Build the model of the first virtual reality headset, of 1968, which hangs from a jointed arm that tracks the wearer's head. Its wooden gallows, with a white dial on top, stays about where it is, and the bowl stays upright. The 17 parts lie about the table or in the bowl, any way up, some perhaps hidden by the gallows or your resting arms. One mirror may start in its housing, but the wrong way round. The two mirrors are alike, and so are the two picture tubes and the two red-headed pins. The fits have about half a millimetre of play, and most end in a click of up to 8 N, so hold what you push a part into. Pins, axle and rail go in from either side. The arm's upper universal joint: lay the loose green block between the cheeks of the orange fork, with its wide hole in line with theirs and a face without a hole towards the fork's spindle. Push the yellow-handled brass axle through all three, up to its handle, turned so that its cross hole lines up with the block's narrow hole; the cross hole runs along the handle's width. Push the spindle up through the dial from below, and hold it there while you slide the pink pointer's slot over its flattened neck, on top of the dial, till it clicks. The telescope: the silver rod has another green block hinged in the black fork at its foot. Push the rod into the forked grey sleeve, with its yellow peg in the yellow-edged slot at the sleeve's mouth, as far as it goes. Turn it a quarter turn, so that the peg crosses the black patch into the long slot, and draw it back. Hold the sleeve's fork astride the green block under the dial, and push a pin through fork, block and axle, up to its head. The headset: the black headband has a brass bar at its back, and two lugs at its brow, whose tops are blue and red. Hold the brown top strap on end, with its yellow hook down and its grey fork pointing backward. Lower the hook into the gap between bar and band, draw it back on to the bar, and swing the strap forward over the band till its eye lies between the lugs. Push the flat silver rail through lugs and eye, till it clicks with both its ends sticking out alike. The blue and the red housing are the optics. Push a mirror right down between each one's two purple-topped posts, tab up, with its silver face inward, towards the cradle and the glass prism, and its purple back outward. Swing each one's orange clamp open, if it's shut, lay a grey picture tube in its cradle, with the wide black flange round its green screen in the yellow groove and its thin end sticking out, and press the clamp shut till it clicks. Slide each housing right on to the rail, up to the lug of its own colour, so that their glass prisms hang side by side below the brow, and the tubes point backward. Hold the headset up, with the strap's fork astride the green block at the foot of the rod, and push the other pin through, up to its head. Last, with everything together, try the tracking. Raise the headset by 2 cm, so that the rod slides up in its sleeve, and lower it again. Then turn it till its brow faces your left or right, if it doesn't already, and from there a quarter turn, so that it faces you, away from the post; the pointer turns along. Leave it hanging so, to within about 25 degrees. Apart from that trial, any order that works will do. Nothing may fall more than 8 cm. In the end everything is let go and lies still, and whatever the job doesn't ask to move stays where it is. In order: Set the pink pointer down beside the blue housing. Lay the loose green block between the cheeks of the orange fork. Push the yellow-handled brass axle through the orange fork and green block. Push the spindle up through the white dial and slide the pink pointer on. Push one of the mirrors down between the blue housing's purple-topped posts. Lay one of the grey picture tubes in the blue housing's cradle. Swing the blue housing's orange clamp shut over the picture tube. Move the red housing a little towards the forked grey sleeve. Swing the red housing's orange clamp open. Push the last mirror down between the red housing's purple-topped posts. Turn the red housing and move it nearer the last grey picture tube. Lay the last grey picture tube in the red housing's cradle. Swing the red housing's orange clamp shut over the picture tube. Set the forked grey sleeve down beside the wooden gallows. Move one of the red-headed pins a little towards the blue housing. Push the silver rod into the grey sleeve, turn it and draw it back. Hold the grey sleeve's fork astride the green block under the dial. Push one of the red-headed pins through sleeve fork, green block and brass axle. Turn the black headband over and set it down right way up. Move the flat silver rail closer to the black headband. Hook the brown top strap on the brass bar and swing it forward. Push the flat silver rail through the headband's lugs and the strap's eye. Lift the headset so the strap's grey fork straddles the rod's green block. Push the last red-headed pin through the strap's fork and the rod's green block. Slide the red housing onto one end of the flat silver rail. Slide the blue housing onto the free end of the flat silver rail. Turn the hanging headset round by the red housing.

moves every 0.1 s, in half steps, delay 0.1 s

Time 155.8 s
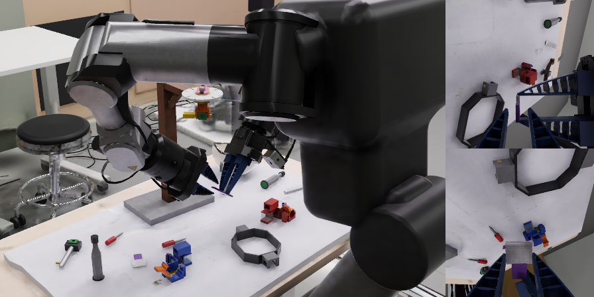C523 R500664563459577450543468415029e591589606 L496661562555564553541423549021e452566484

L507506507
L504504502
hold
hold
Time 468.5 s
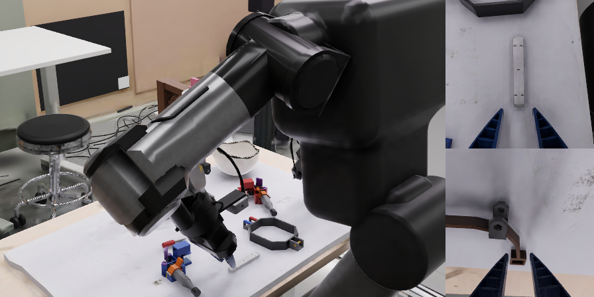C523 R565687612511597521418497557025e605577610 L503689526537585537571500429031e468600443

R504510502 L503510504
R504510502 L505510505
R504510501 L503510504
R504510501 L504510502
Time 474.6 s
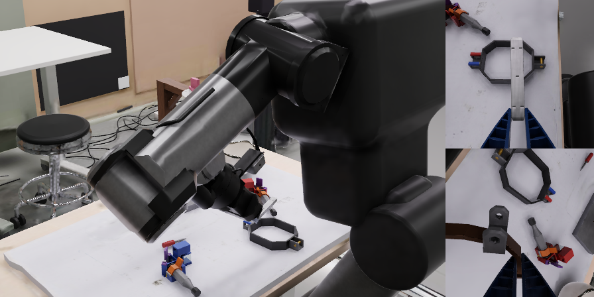C523 R556664587445583487416447514005e634552601 L517668536544571555578500438014e471599438

R498486484500490516497
R501486480498490516497
R506490485498492512497
R504492484498492514497
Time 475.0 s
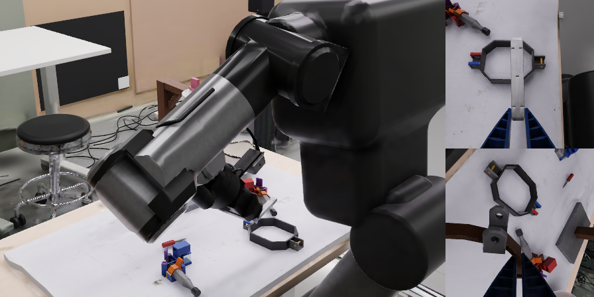C523 R555661584438576482422438508005e637553599 L517668536544571555578500438014e471599438

R499490480498492516497
R499490478498492518496
R500490482498494514496
R500492484498494514497
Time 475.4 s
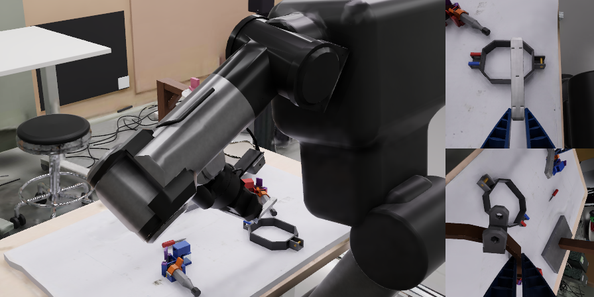C523 R554658580430568477430429504005e640555596 L517668536544571555578500438014e471599438

R495490479500490518496
R495492477500490518496
R496494481500494514496
R494494481500494516497
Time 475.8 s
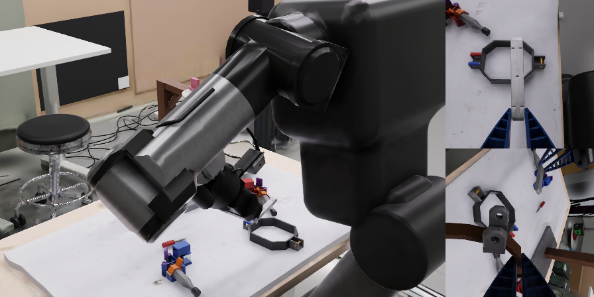C523 R553655574424558471440420499005e642559595 L517668536544571555578500438014e471599438

R493492477500492518496e500522500
R495494475499492520496e498524500
R494496481500494514496
R494498481500496514496
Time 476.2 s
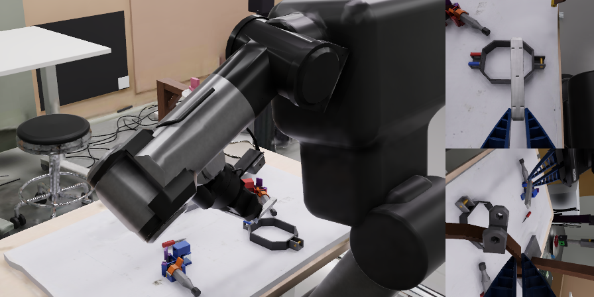C523 R551654570419548467451413497005e642564594 L517668536544571555578500438014e471599438

R493494477501494520496
R495496473501494520496
R497498479500494516496
R497498479500496516496
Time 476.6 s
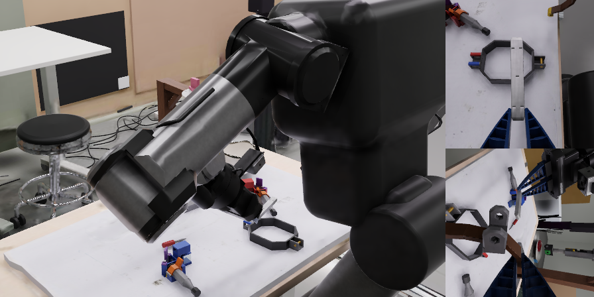C523 R550652564414536463464407494005e643570592 L517668536544571555578500438014e471599438

R495496477502496518497
R493494473501494520496e490532499
R495498479500496516497e488526502
R493496479500496516496
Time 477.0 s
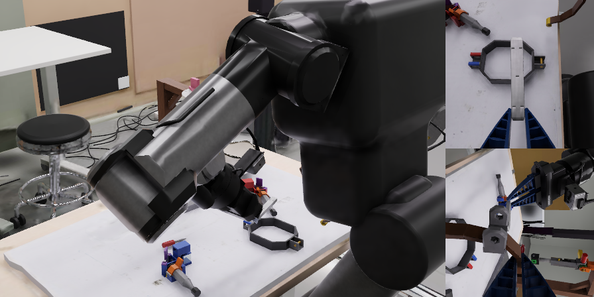C523 R548651560412524460477403492005e643577591 L517668536544571555578500438014e471599438

R493494477502496518496
R495496477502496518496
R496498481502496516496
R498500488501498510496e487516504
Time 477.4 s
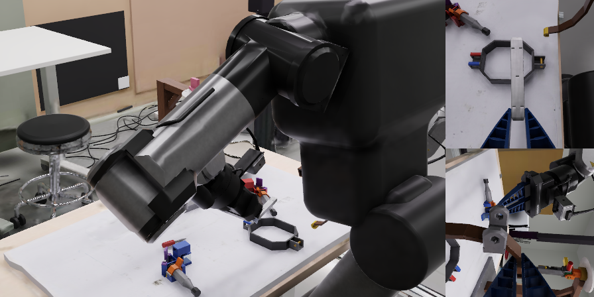C523 R547649555410513457490401491005e641583589 L517668536544571555578500438014e471599438

R495498489501500508496e485514508
R496498487501498510496
R496498485500498512496
R496498487502498512496
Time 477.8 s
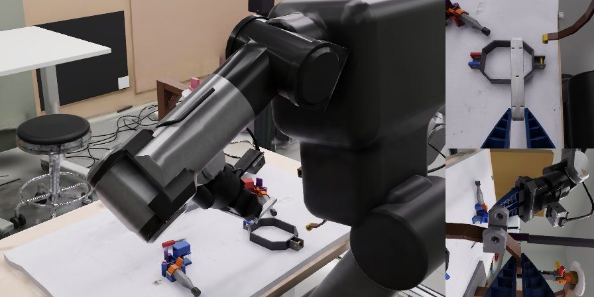C523 R546649552410506457498400490005e639586589 L517668536544571555578500438014e471599438

R497498490501498510496
R497498490501498508496
R497500492501498508496e483512508
R499500494501500506496e483508510
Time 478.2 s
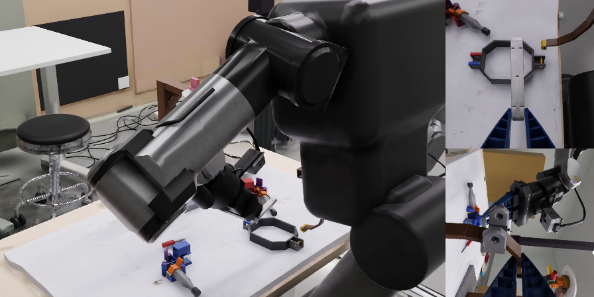C523 R546648550410500455505401490005e637590588 L517668536544571555578500438014e471599438

R499504494501498504496
R499506496
R497508496501500504496
R499508496501500504496
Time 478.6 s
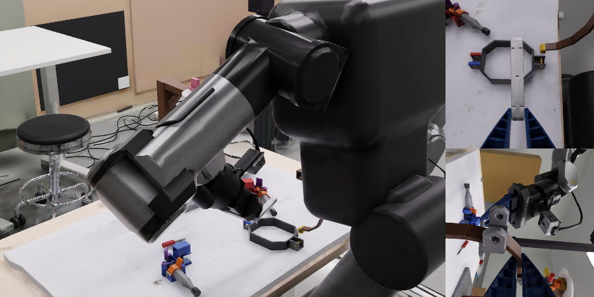C523 R545649549411498455507401490005e635592589 L517668536544571555578500438014e471599438

R499508494499500504496
R501510496499500504496
R499508494501498506496e481514506
R499508496e479512507
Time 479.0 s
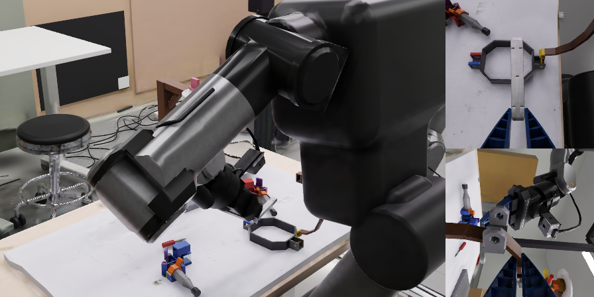C523 R545650547411494454512401490005e634595587 L517668536544571555578500438014e471599438

R497508496501498504496
R498506498
hold
hold
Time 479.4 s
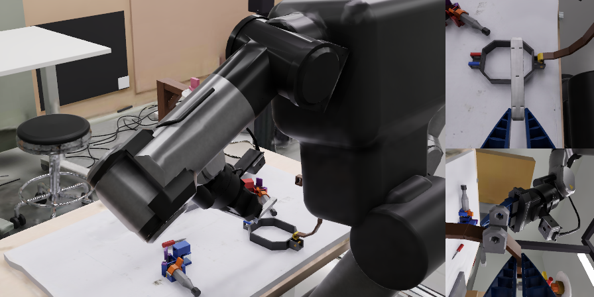C523 R545651547412493454513401489005e631597588 L517668536544571555578500438014e471599438

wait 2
R498500504
R495500505502500500496
R495500505
R498502504
R498506502
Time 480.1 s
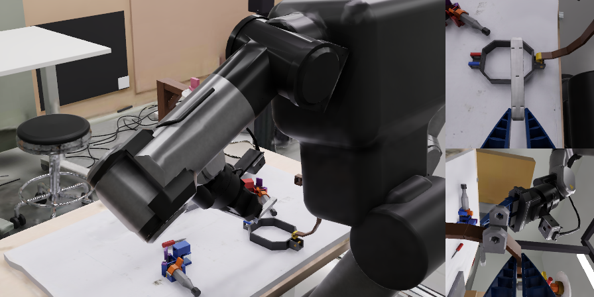C523 R544651547412493453514402489005e631597588 L517668536544571555578500438014e471599438

R500508502
R500510502
R500510502e489504507
R498510500e487504506
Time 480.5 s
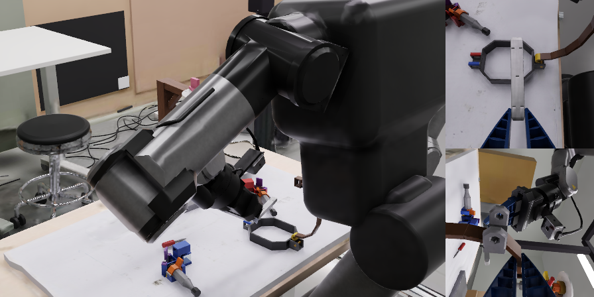C523 R544653547412493454514402488005e630598588 L517668536544571555578500438014e471599438

R498510500
R498508502
R500508502
R500510500
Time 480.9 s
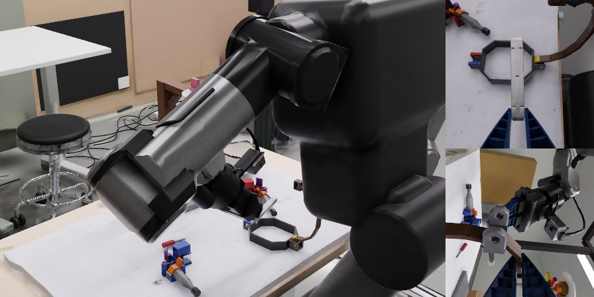C523 R544655547412493453514402488005e628600588 L517668536544571555578500438014e471599438

R500512500
R500510500
R500504500
hold
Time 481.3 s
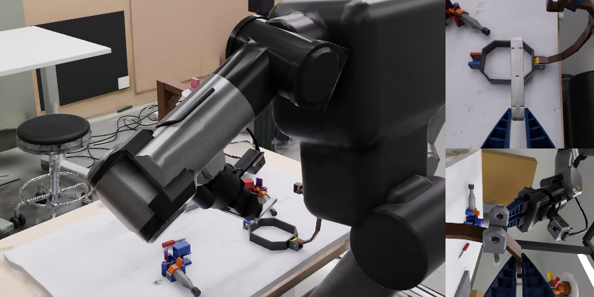C523 R544656547412493454514402488005e628601587 L517668536544571555578500438014e471599438

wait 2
R502500496
R507500493500502498496
R509502491
R509504491
R506502497
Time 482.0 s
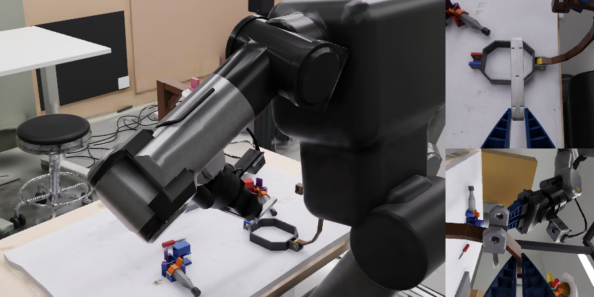C523 R545656546411494454513402488005e628601587 L517668536544571555578500438014e471599438

R502502498
R493502509495502493496
R484502516488502484496
R479500520486500482496
